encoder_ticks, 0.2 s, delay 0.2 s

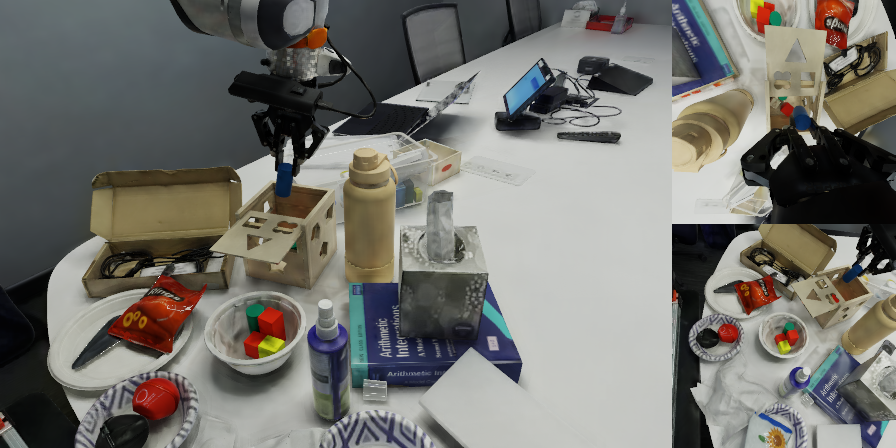R joints 14 19 1 -108 11 126 -10, 590 201 214, -6 15 -99, -31 94 16, 30. Camera 69 -349 558, 65 55 -53, 63 -78 -4
2212,2265,2065,822,2170,3487,1940,30

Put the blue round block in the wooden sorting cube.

2216,2288,2067,811,2173,3521,1938,0
